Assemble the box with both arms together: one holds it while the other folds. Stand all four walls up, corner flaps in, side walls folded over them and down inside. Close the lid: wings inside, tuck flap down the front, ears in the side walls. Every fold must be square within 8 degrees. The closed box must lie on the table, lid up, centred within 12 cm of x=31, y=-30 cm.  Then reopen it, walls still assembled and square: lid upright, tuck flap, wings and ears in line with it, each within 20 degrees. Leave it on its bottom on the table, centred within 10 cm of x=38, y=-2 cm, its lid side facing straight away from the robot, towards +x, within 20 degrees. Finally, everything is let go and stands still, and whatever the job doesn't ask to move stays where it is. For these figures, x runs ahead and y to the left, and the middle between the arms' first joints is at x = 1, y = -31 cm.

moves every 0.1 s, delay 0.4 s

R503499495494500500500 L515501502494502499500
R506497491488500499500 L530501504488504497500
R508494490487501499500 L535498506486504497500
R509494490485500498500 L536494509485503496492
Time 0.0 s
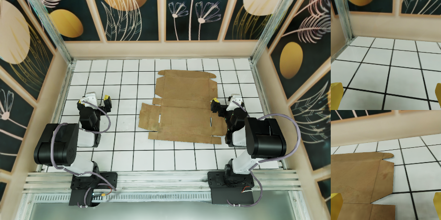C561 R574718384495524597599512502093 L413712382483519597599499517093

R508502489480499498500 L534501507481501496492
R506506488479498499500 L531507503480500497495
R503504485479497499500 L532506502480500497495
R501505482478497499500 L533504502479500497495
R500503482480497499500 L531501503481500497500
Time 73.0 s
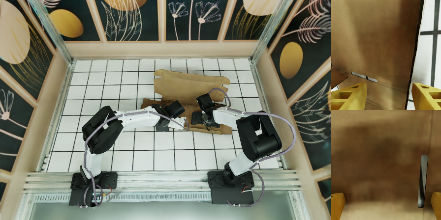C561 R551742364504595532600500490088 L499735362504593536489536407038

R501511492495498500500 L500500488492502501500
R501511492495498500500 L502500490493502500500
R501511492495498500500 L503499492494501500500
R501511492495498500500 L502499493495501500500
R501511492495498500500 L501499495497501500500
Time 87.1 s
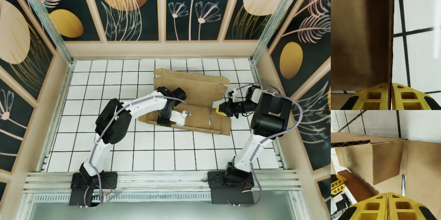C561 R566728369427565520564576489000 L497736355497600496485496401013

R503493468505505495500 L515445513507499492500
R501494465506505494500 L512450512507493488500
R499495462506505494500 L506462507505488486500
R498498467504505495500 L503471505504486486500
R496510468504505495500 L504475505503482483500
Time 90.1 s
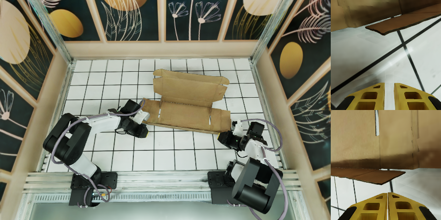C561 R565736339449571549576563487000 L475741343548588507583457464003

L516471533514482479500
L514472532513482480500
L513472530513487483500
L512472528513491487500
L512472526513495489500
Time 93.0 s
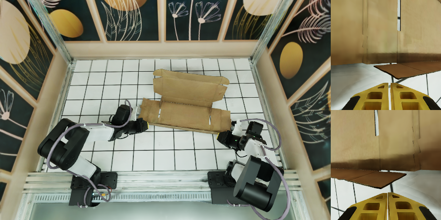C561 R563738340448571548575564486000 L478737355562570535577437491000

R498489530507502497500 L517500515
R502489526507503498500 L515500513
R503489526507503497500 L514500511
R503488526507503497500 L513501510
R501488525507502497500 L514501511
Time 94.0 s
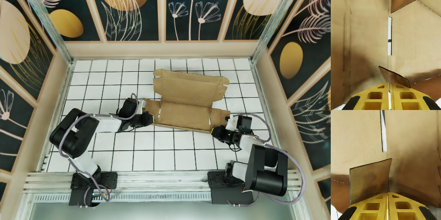C561 R558740348449572547575564484000 L485736363563569535576436490000

R505487520508502498500 L506501508
R505488519507501498500 L506501507
R504488518507501498500 L506501507
R504488518507501498500 L506501507
R504489516507500498500 L505501506
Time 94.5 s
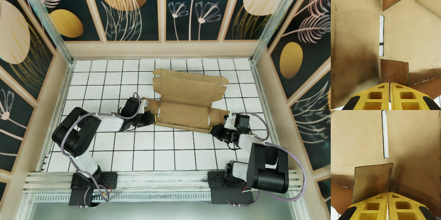C561 R557740350449572548575564484000 L487736363563569535576435490000

R502492511505500498500 L503501503
R501496506
R500499502
hold
hold
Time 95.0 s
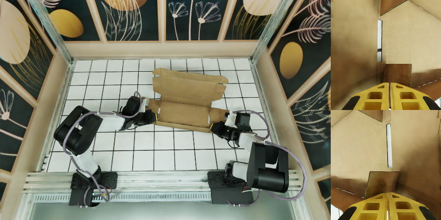C561 R559737354451570552576564487000 L488736366563569536576436490000

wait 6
R498500501
R497500502
R495499504
R496500505500499501500
R498499505
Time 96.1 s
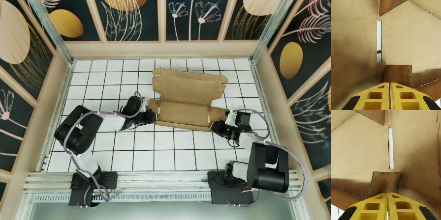C561 R558737355451570553577563487000 L488736366563569536576436490000

R500500503
R507492500 L492494500
R514485499 L485487501
R523476505499499499514 L477477512499500502514
R528471509498497498507 L472466523501501503507
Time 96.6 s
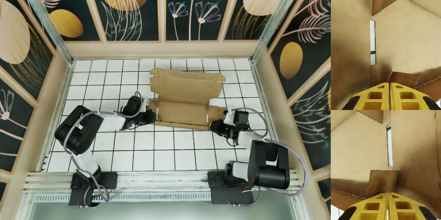C561 R557737356451570552577563488000 L488736366563569536576436489000

R529477507496495498521 L469463531503502503520
R530488501493494499514 L466469528502504504514
R520502490490494501510 L471483513499504504510
R518507488491494502520 L471492508498505505520
R516506489493494502520 L472498505498505504520
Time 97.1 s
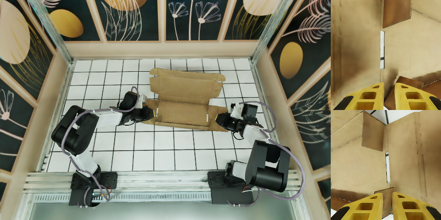C561 R568726364456569557579560489013 L482730373561571537578438492013

R519505492494495502511 L472499507498504504510
R513503493495495502500 L476501507498503503500
R505507491496495502520 L485508502498504503520
R500512489496496503520 L490512498498504502520
R499514489496497503510 L492513497498503502510
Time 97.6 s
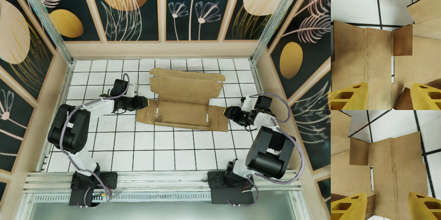C561 R581726367458575551582555486042 L470726381557573536581442491042

R500514490496498504500 L491511499499502501500
R500513491497498503500 L491510500499502501500
R501512492497499503500 L491510501
R502511493498499502500 L492510501
R502512493 L493508501501501501500
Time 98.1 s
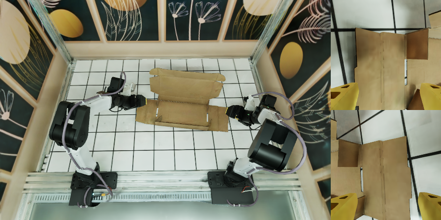C561 R583729366457576548583554488062 L467729382556576533582444490061

R502510493 L494504502
R500508493 L495502502
R499506492498499502500 L495502502
R499506491498499502500 L495502502
R498506491498499503500 L495502501
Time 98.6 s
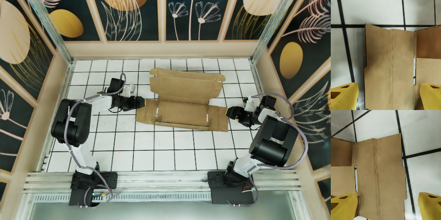C561 R584731367457577548583554488062 L466732382556577532583444491061

R498506491497499503500 L494502501
R498506491497500503500 L495502501
R496504492498500503500 L496502499
R495503493498500503500 L499503497
R495503493498499503500 L500503496
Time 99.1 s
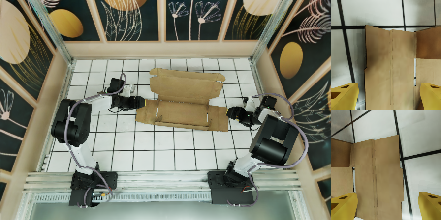C561 R585731367458577548584553488062 L466732382555577533583445490061

R496501496 L500503496
R497500497 L500501497
R498500498
hold
hold
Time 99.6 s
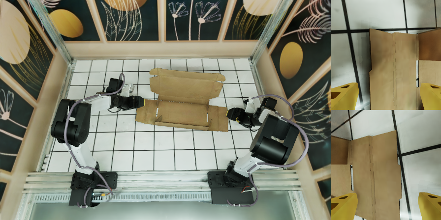C561 R584732365456577547583555488062 L465733383555576533583445489062

hold
hold
R494488500497499493500 L500485498498501507500
R488476499493498487500 L500470495497501514500
R480470498491498481493 L510464489496501520500
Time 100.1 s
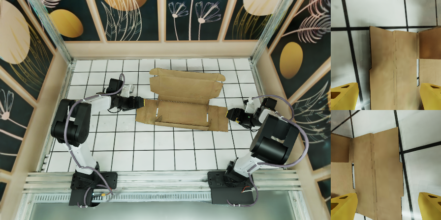C561 R584732365455577546582555488062 L465733382555577532583445489062

R479465500492499476493 L522461484498501524500
R491475500494503480500 L516472483498500519500
R491486496493505480500 L514483479496497520500
R488491494492506478500 L512490478496494522500
R491489498495505481500 L509488486498494519500
R490486501497505481492 L516490485498495519500
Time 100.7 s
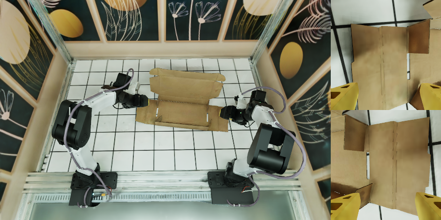C561 R572725363463586535591542494056 L474725378544586527590459484062

R495487504499507481492 L511497487497494519500
R492487505500506480500 L509501488497494520500
R496488506501506485500 L504501490497495516500
R502490507502507486500 L501501492498494515500
R503493508502507487500 L500500495499494513500
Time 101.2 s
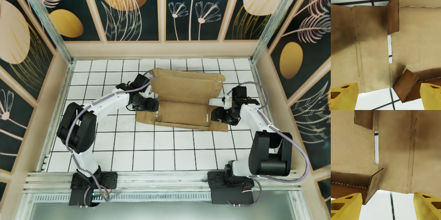C561 R562726358480595522597522493048 L483723371526594523596477485062

R501494508502506487500 L502500496500495513500
R499494509502505488500 L504499495500496512500
R501493510503505489500 L502498496500496511500
R501493511503505490500 L500498497500496511500
R501493511503505490500 L499498497500496510500
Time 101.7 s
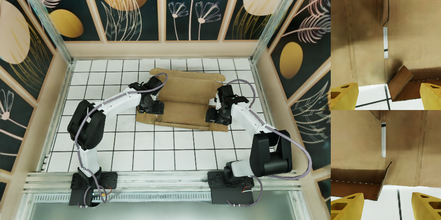C561 R558726356489598519599513493048 L487725368516597521598487486062

R500493510503504490500 L500498496500497510500
R502492511504504491500 L499498496501497510500
R504491511505504492500 L497497498501497508500
R506490512505505493500 L495496499501497507500
R506490512505504494500 L494495501501497506500
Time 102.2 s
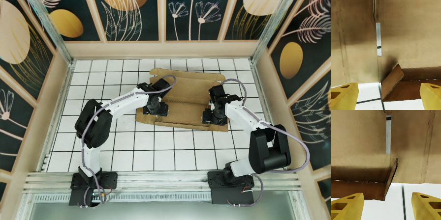C561 R555728355496599515600505493048 L490726366509598519599493487062

R506490512505504495500 L494495501502497506500
R505491512505503495500 L494495502502497506500
R505492510505503495500 L495496501501498505500
R504495507503502496500 L497498499501499504500
R504498503501501497500 L497500499
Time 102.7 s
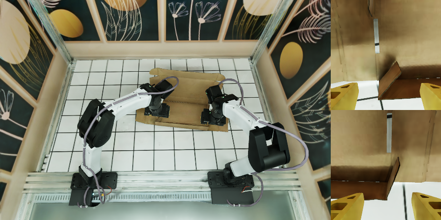C561 R555727356498599516600503491048 L490726366506598519599496488062

R502499502 L498501498
hold
hold
hold
hold
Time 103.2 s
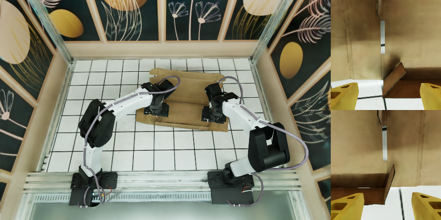C561 R556725358503598519599499489048 L489725366502598521599501489062

R499505500 L500506499
R500510500 L500511499
R500515500 L500516499
R500519499 L500521498
R500522499 L501522499
R500523499 L502522500
R500517500 L503516501
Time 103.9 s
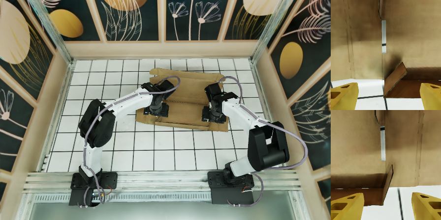C561 R556726358503598518599499489048 L489726366501598520599501489062

R500516500 L503514501
R500515500 L503514501
R500517499 L502515500
R500515499501500501491 L501513501500500499490
R499511499501500501491 L500510501500500499490
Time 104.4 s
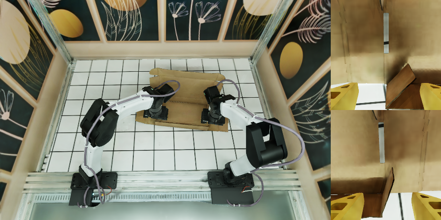C561 R556731358504598518599498489048 L488732365500598519599502489062

R499508499501500501488 L499507501501500498484
R498507498501500501492 L498505501501500498489
R498508498501500501488 L497505501501500499484
R498508497500500501492 L497502502501500498489
R498508497500500501489 L497501503501500498484
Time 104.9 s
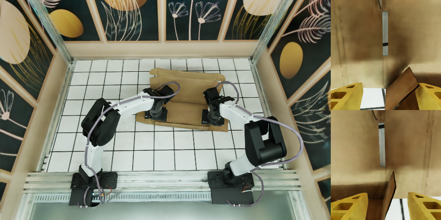C561 R556734358503598518599499489037 L488735365500598519599502489047

R498508497500500501492 L496501502501500498489
R498507497500500500488 L497500502501501498484
R498507497500500500492 L496500502501501498489
R499507497500500500486 L496499503501500498484
R500507498500500500490 L497499503501500498489
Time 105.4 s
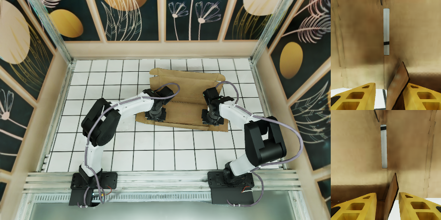C561 R556734358503598519599499489016 L488736364500598519599502489018

R501506498 L497499503
R501506498 L498499503
R500506498 L497499503
R500506498 L498498503
R501506498 L498498503
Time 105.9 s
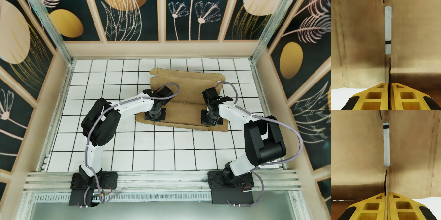C561 R555734358503598519599499489000 L487736364499598519599503489001

R500506498 L498498503
R501506498 L498498503
R501506498 L498498503
R500506498 L498498502
R500506497 L498498502
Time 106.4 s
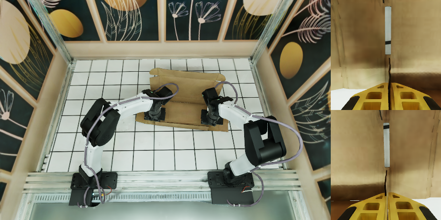C561 R555734358503598519599499489000 L487736364501598518599501489001

R501506498 L498498502
R501506498 L498498502
R500506497 L498498502
R500506497 L498498502
R501506497 L498498502
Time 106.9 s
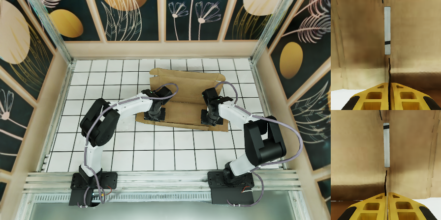C561 R555734358503598519599499489000 L487736365502598519599500489001

R501506497 L498498502
R501506497 L498499502
R501506497 L498499501
R501506497
R501506497
R501506497
R501506497
R501506497
R501506497
R501506497
R501506497
R501503498
R500500500 L500500501
R500500500499500500521 L500500501501500500521
R500500500499500500521 L500500501501501500521
R500500500499500500515 L502500498499501499515
L509502494497502496500
L511503492496502496500
L510503493496501496500
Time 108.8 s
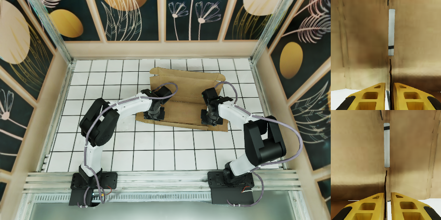C561 R555734358503598519599499489020 L485736367498597523599504491020

R500488500500500501506 L508493493496501496505
R500478501500500501506 L507483495497501497505
R500469501501500501509 L506472497498500498509
R499462501501499501506 L505463499500500498506
R512470501504500502513 L493466507502499491509
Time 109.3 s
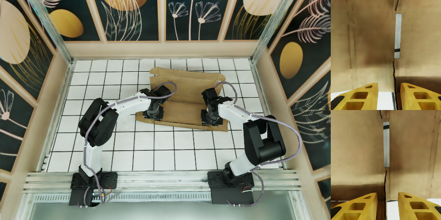C561 R555735358503598518599499489023 L485735366500598522599502490023

R524480502506500503510 L478474512502499485507
R523489500504499503506 L479486510501499487500
R523496500505497504511 L476495516502499484506
R523500503506495505510 L481499520504501480506
R515499503506495505505 L490500514503503483500
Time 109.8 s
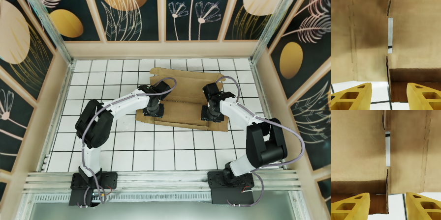C561 R559725361503597522599500485041 L481725367507597522599494491038

R517498511509496506510 L487495523506502481507
R516499517511495506510 L488494527508503478506
R511499514510494506506 L493496519507503481500
R514501517511495506511 L487497523507502480506
R514504520512494506510 L488498526509503477506
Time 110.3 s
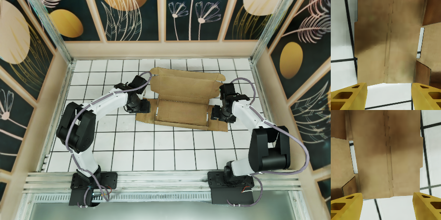C561 R570727362502597524599502483058 L469726373522594524597478495048

R509503516510494506505 L494497521508504481500
R505512513510495506510 L497505518508502480507
R497518510509494506510 L506511514509503480507
R496520508508495506506 L509516509507504481500
R495515509507496505500 L509513510506503486500
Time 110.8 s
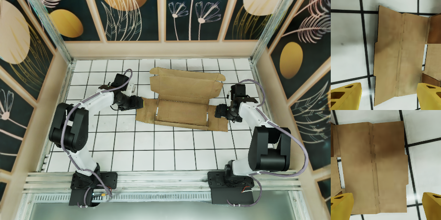C561 R579729366499594533598507482072 L459728379540587529591459498057

R494509512508496504500 L512509512506503490500
R492507511507496503500 L514510509504503493500
R492509508506496503500 L514513505502502495500
R492510506505496503500 L512514503501502496500
R493509505504497503500 L512513501500502496500
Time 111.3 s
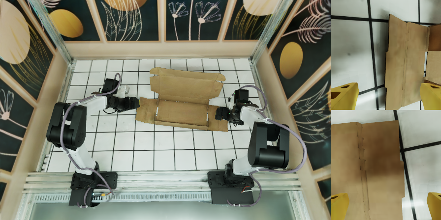C561 R579736367496593536598510484080 L460732381552578534584447494062

R492507505504497503500 L512511502499501496500
R492507505504497503500 L512511501499501496500
R492508505504497503500 L512511501498501496500
R492509504503497503500 L512512500498501497500
R492505504503497503500 L510511500498501497500
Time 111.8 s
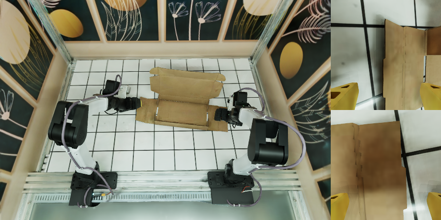C561 R579740367496593538598510485080 L461733382553577535584446492062

R492504503503497503500 L509510500499501497500
R492504500502497503500 L508509501499500497500
R492504499501497503500 L507509500498500497500
R492504499501497503500 L507509500498500497500
R492504499501497503500 L507509500498501497500
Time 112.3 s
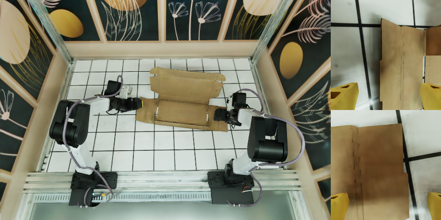C561 R579741369496592539598510485080 L462734382554577535583446491062

R493504498500497503500 L507508500498501497500
R494504497499498503500 L505504500
R494504496499498503500 L503500500
R494504496499498503500 L502498501
R494504496499498503500
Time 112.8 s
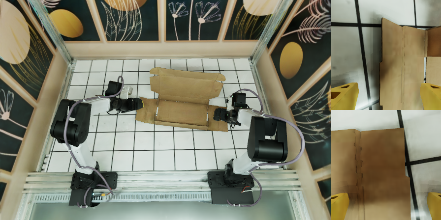C561 R578741370496591541598511486080 L464737382555576534583444492062

R495504495498498503500
R496504495498498502500
R496504494498499502500
R496502494498499502500
R497499494498499502500
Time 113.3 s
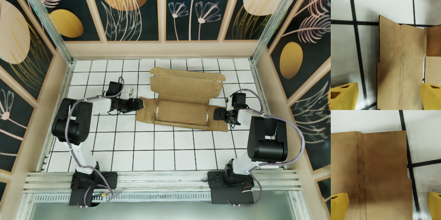C561 R578741370495591542598511487080 L464737382556576534582443492062

R496499494497499502500 L504501501
R494499494497499502500 L510501501
R492499494497499502500 L512501501
R491499495497499502500 L512499503
R490499495497499502500 L509498505
R491499495497500502500 L508498506503498501500
R494499495497501502500 L504498507503498502500
R495500495497501502500 L502500508503498502486
R497500495497501501500 L501502507502497502486
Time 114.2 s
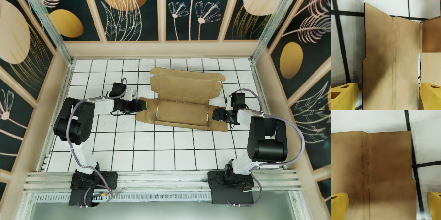C561 R576741370494590542599512488080 L470737380558575531581442491062

R497500495497502501500 L502505507502498502474
R497500495497501501500 L503505506502498502481
R497500495497501502500 L500505507502498502472
R498499495497501502500 L497503507503498502481
R498499495498501502500 L496502507503498502487
